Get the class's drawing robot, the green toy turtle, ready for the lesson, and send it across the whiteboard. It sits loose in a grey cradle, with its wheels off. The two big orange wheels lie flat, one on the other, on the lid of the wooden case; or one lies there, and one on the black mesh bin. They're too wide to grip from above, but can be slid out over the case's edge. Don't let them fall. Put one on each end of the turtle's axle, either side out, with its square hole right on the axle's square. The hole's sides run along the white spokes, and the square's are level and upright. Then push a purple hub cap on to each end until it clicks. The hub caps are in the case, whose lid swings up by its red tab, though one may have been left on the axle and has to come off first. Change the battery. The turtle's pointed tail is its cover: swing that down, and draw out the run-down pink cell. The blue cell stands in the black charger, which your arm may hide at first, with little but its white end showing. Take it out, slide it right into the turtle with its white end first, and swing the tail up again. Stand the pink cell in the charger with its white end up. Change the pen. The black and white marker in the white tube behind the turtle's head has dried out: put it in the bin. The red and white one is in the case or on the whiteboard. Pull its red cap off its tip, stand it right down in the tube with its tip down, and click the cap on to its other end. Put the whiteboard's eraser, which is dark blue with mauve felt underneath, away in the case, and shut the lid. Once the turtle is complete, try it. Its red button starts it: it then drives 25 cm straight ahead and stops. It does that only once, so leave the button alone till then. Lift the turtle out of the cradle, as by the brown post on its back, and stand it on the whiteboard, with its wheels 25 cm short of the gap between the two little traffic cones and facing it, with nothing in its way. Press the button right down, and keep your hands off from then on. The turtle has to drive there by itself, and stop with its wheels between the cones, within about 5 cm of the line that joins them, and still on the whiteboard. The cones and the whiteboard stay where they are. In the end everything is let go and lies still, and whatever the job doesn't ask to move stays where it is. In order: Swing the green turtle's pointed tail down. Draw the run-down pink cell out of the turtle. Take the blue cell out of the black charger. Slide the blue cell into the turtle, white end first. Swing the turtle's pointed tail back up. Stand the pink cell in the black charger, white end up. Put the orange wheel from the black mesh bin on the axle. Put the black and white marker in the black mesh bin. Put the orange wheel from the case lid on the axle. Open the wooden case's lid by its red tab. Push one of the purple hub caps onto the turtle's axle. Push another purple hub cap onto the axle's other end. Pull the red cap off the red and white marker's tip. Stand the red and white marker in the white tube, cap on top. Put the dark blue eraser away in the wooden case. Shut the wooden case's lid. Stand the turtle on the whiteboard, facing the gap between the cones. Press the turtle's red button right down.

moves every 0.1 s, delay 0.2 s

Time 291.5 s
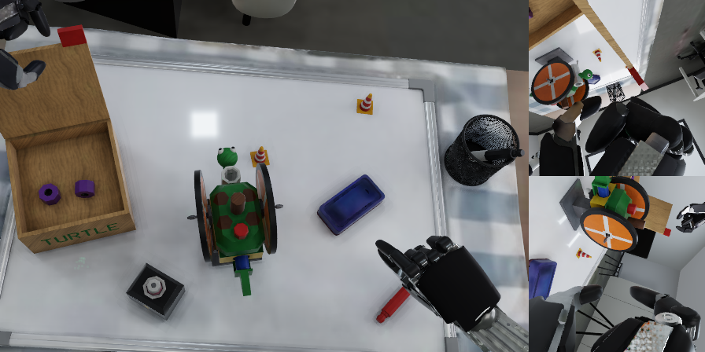C567 R549675297428526564464407497028e622663223 L444650348571569513515466593032e413638263

L485526477503512515505
L486527477503512515500
L487528477502512515500
L487528478502511515500
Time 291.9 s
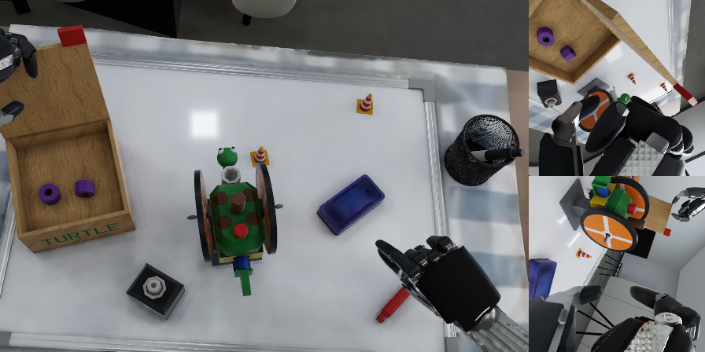C567 R549675297428526564464407497028e622663223 L439660339557582507540466585034e406635254

L487526479502511515500
L488525478501511515500
L488525478501511516500
L488525478500511516500
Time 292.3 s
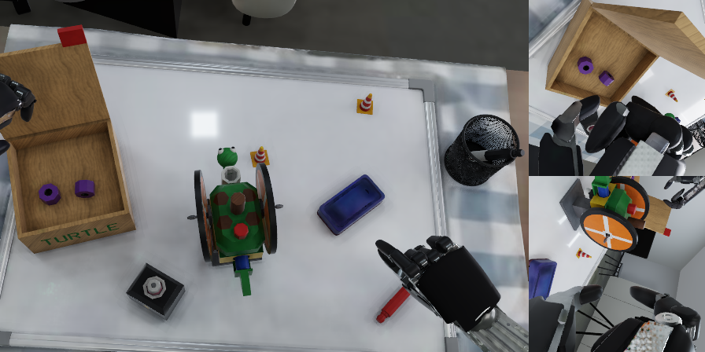C567 R549675297428526564464407497028e622663223 L434671330538592503561473575034e403632247

L487525477499512517500
L487524476500512519500
L489519480500510515500
L491515484499507512500
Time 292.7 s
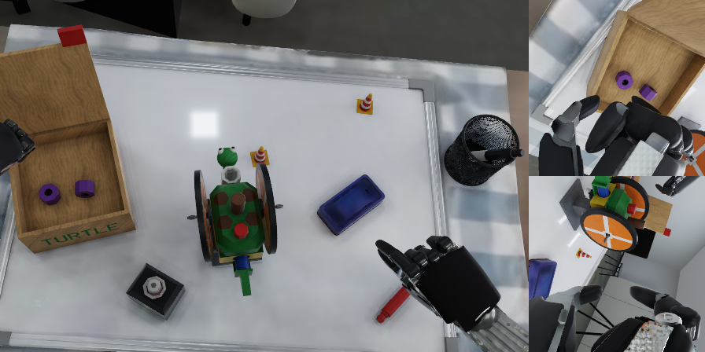C567 R549675297428526564464407497028e622663223 L429682321514599500578489562034e401628243

L495508491499504507500
L499502497
L499499500
hold
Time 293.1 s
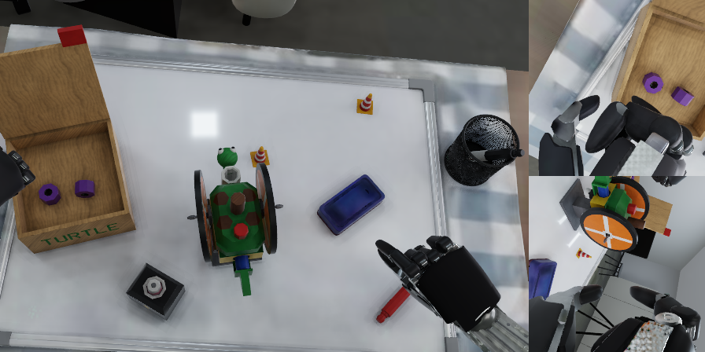C567 R549675297428526564464407497028e622663223 L426687316500600500584500555035e401627240

Le496512496
Le493526492
L498506496e493534490
L498507496e495535491
L499505497e498535492
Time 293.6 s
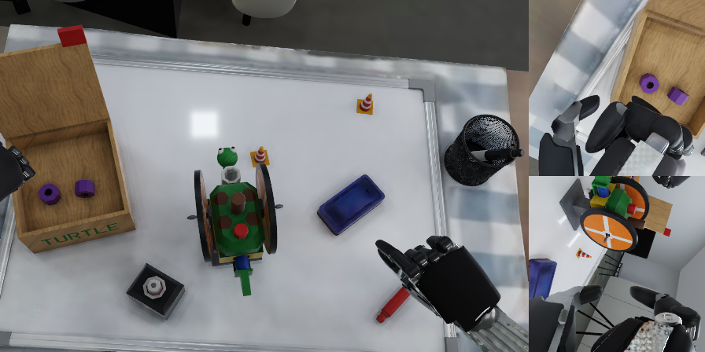C567 R549675297428526564464407497028e622663223 L426685317499600501584500554035e399633238

L500504498e500536493
L501503499e502536495
L501502499e505535496
Le507535497
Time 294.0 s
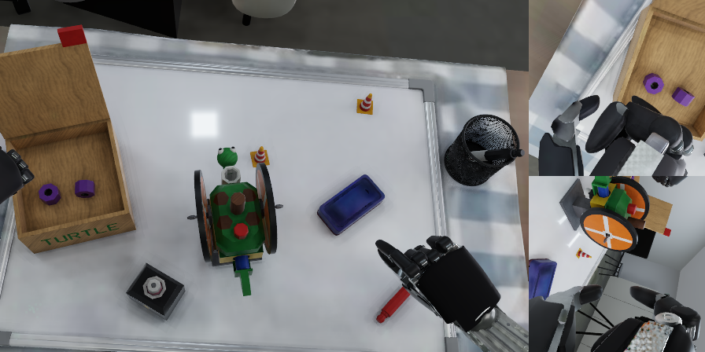C567 R549675297428526564464407497028e622663223 L425686316499600500584501554035e398648236

Le510535499
Le508525500
hold
hold
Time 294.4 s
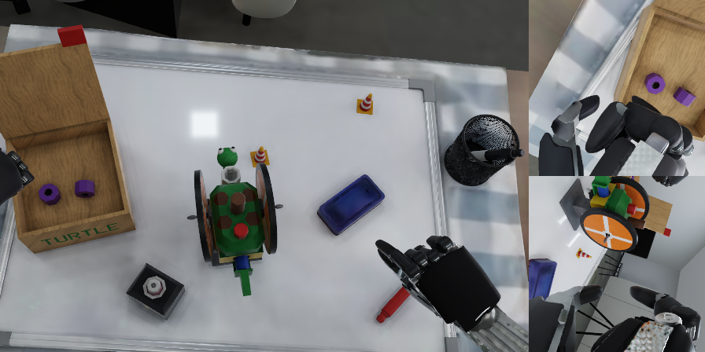C567 R549675297428526564464407497028e622663223 L425687316499600500584501554035e401661234

hold
hold
L500493492508501495500
L500487483516503489500
L498490478516503489500
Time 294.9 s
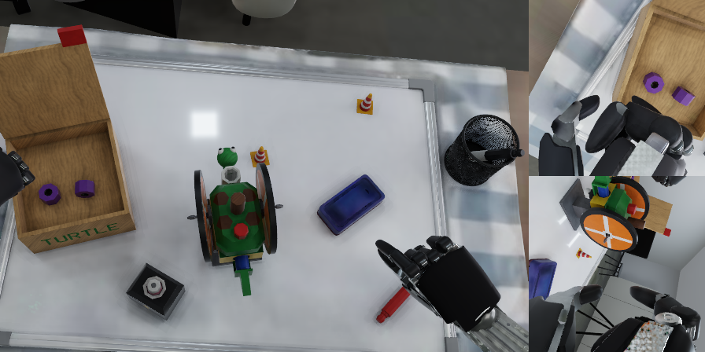C567 R549675297428526564464407497028e622663223 L426687316500600500584500554035e402663234

L498492479515502490500
L499491481515502490500
L499491481515503490500
L499491481515503489500
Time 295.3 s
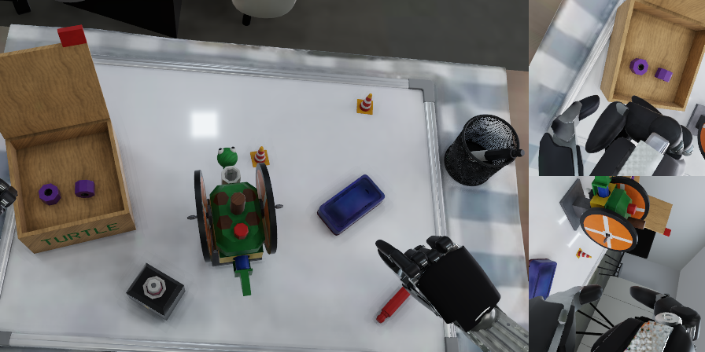C567 R549675297428526564464407497028e622663223 L426679309519595527584470545035e402667218

L499490481515502489500
L499490481516502490500
L499490481516503489500
L499490481515503489500
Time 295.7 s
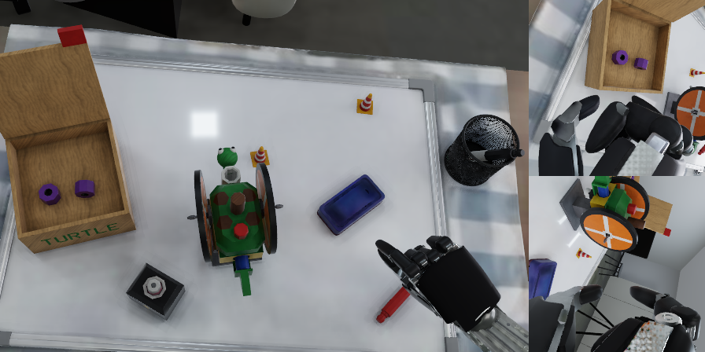C567 R549675297428526564464407497028e622663223 L426674301535581547579448531035e407674206

L499489481516502489500
L500489481516503489500
L500489482516503489500
L500488482516503489500
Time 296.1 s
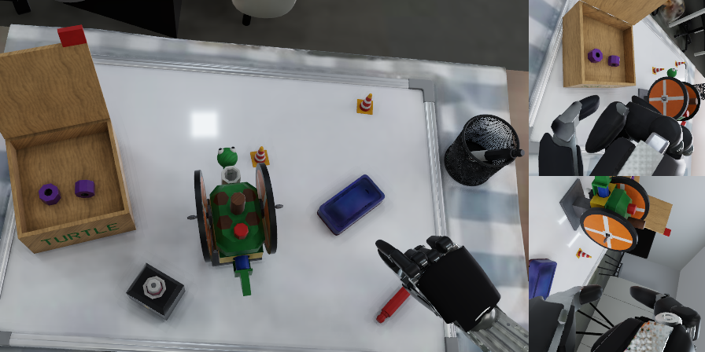C567 R549675297428526564464407497028e622663223 L426669294550560562570429512035e414681197

L500488481516503489500
L499490484514502491500
L499492487512501492500
L500496493506501496500
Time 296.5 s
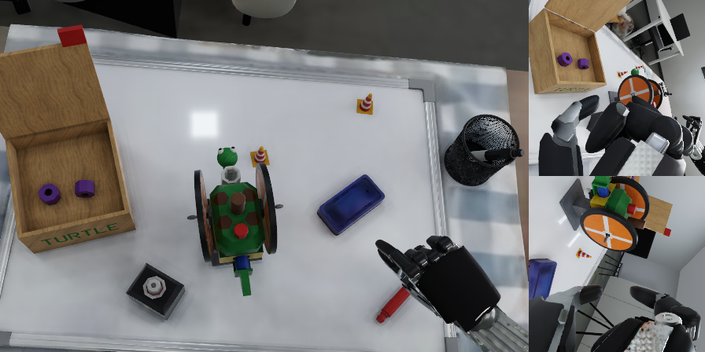C567 R549675297428526564464407497028e622663223 L426663286562535570557419490035e422686192

L500500498e499498497
hold
hold
hold
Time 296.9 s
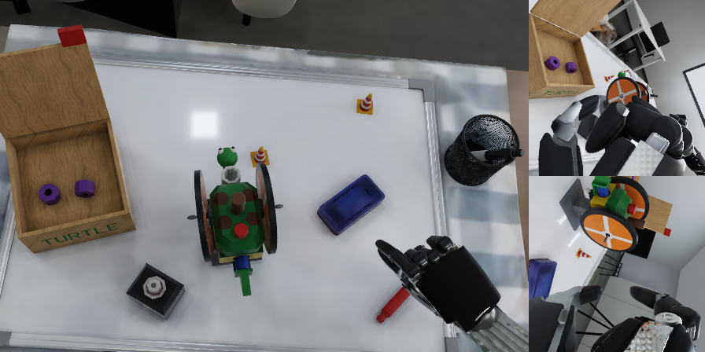C567 R549675297428526564464407497028e622663223 L426661284564526572553417483035e425687191

hold
L505507510493502505500
L510514519486504511500
L512515522485505513500
L511514521485505512500
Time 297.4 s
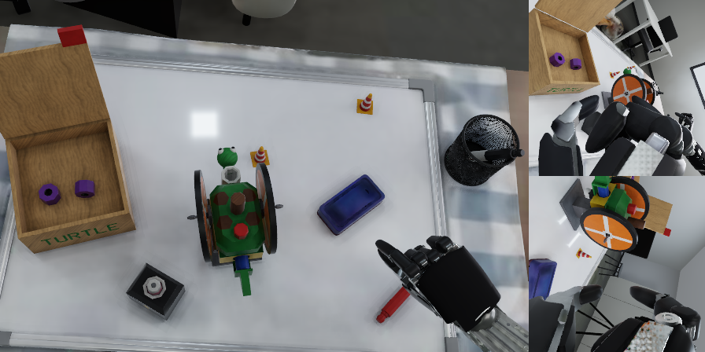C567 R549675297428526564464407497028e622663223 L427664286564535568557419489035e422686192

L511514521485505512500
L512514522485505513500e473479523
L512514522484505513500e473477527
L511514522484506513500
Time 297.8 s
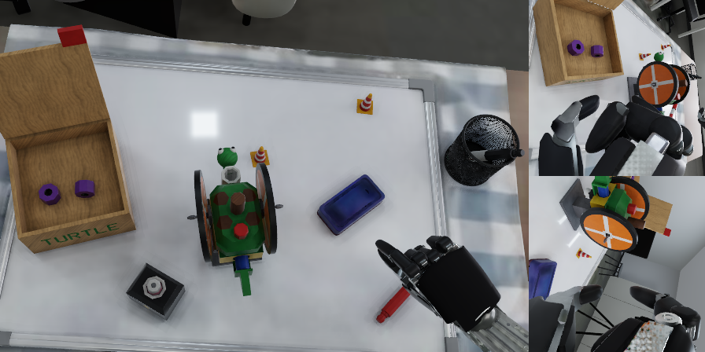C567 R549675297428526564464407497028e622663223 L431670294559558556569428501035e414681199

L512513522485506512500
L512513522485505513500
L512513522486505513496
L511512522486505512500
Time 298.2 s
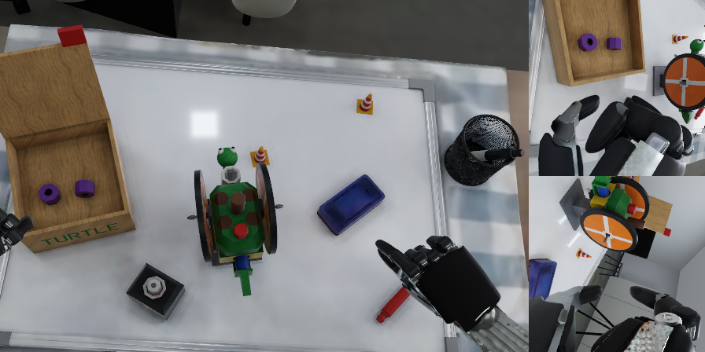C567 R549675297428526564464407497028e622663223 L437678304548582532584447512035e404671213

L511511522486505512500e493477541
L511510523486505512500e497478542
L510510523486505512500
L512510524487505512500
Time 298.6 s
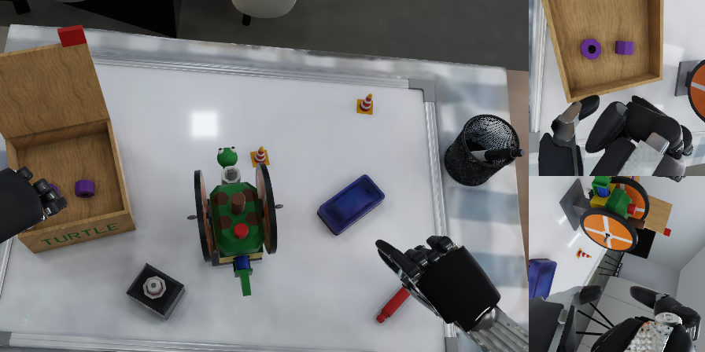C567 R549675297428526564464407497028e622663223 L442685312533594509593466515035e402664230

L513511525486505512500
L515512525485506512500
L514509522488505510500e519491540
L513506519491504508500e516488533
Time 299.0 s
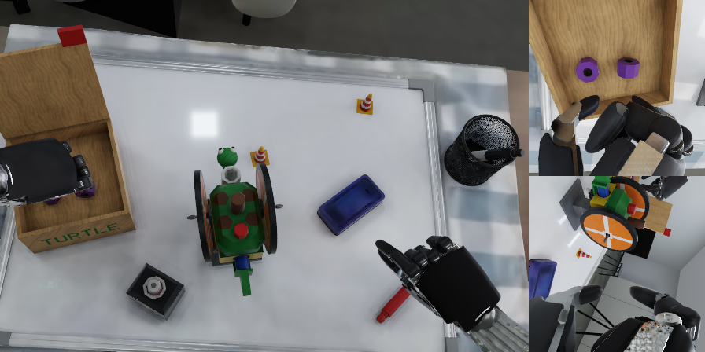C567 R549675297428526564464407497028e622663223 L446692321513598485598489514035e406661247

L505500511496502505500
L504497504
hold
hold
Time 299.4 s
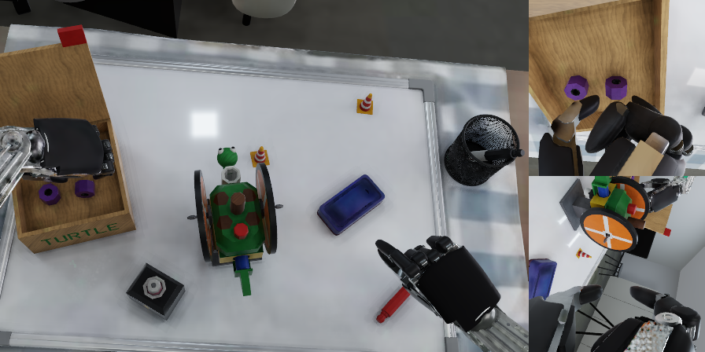C567 R549675297428526564464407497028e622663223 L450694326503597475599500511035e412659258

L501508499
L502517498
L502519497
L501517497e499498500
L501510498e498495501
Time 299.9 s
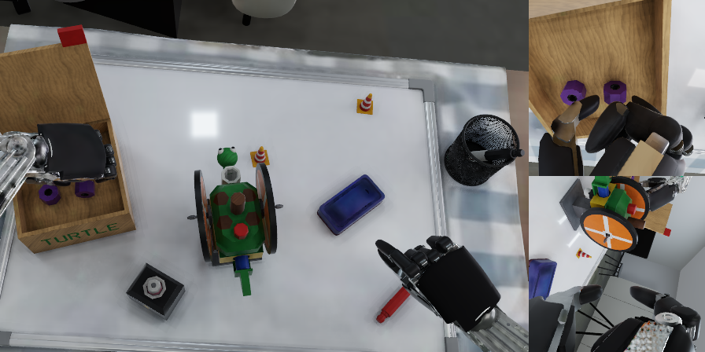C567 R549675297428526564464407497028e622663223 L450697326502597475599500510035e413660257

hold
L500499501500500500466
L500499500500500500466
L500500500500500500480
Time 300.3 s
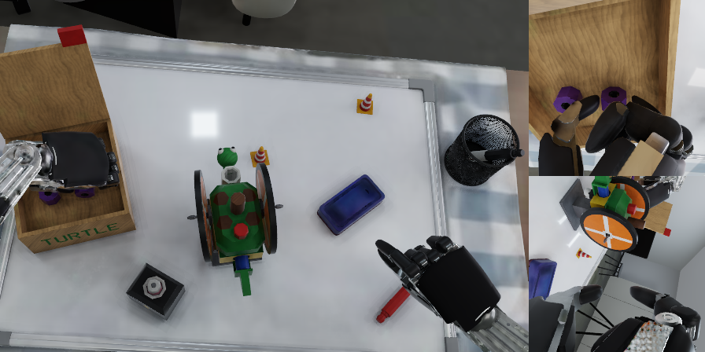C567 R549675297428526564464407497028e622663223 L450702325503597474599500510030e412660257

L500500500500500500480
L500500500500500500480
L500488500
L500476500
L500473501
L500476501
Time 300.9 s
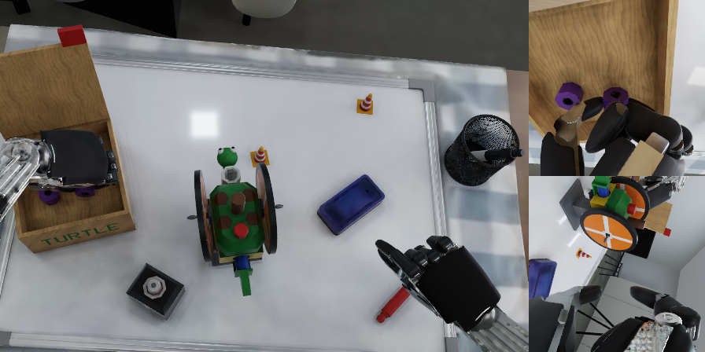C567 R549675297428526564464407497028e622663223 L450699325503596473599500510025e412658257

L500486501e497487502
L500494501e498491501
hold
hold
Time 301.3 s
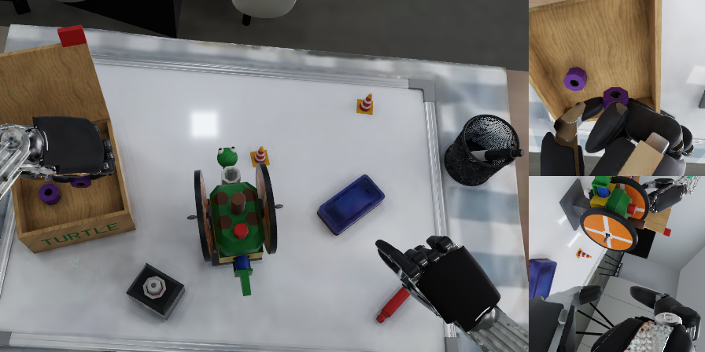C567 R549675297428526564464407497028e622662223 L450691325503597474599500510025e411654258

hold
R497498498507501492500 L508489497501499494490
R494496497514503485500 L517478494503499489490
R492495496515503484505 L522470491505498485490
R491495496514502485505 L526467489505498482490
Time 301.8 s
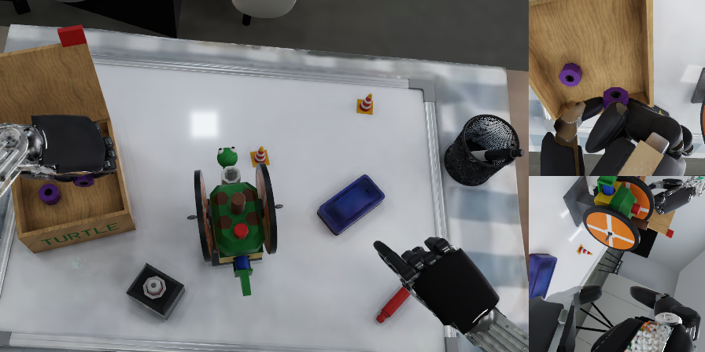C567 R549675297431527567456410492028e622661224 L453688324509596475599494511025e410653257

R490495495514502485505 L525471489504498482490
R489495495514503484505 L524476489504498483490
R487495495515503484506 L524479489505499484490
R486495495515502484505 L525480489505499483490
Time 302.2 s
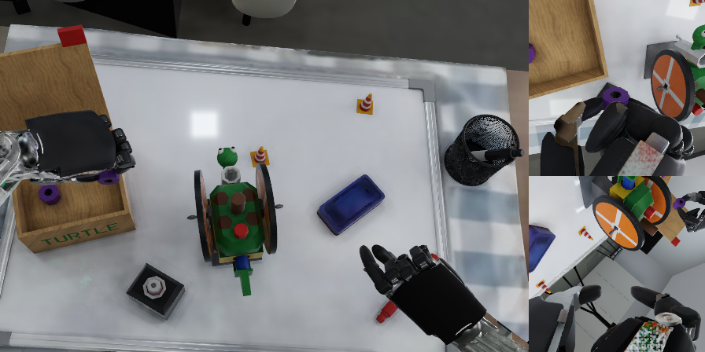C567 R545673296441528576435427477031e622658226 L464675320535592481594467513025e407651253

R485495495514502485505 L527482488504498482490
R484494495515502485500 L529483487504498481490
R483495495515502485505 L530485487505498479490
R482495494514502486505 L530488487505498479490
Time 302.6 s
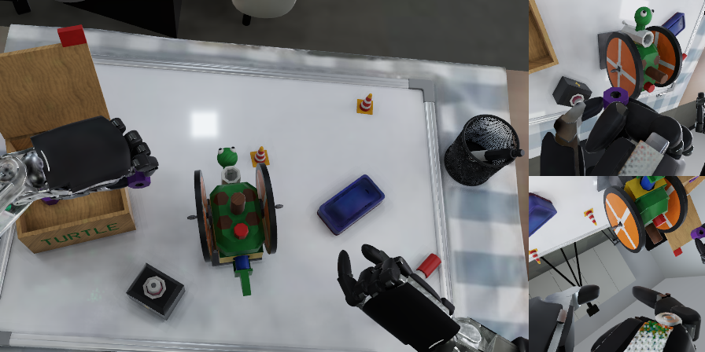C567 R539671294452525584418452468034e621656230 L475666315558580488581443513025e406654250

R481495494513502486500 L530492487505499480490
R481495494513502485500 L530494487505499480490
R480495494514502485500 L530497487504498480490
R478495494515502485500 L529500487504498480490
